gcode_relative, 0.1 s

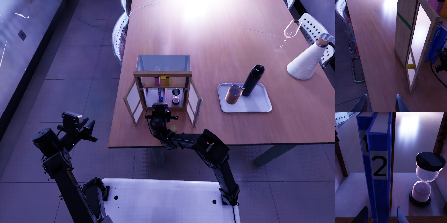R 423 22 122, 98 -2 -18, -2 -100 0, 27. L 239 308 293, 89 -29 -34, -32 -95 -1, 27. Camera -100 -38 962, 51 3 -86, 3 -100 -2

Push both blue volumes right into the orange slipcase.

T1 G91 G1 X-1.7 Y1.1 Z-0.3 A0.0 B0.0 C0.0 S27.6
T2 G91 G1 X0.0 Y0.0 Z0.0 A0.0 B0.0 C0.0 S28.4
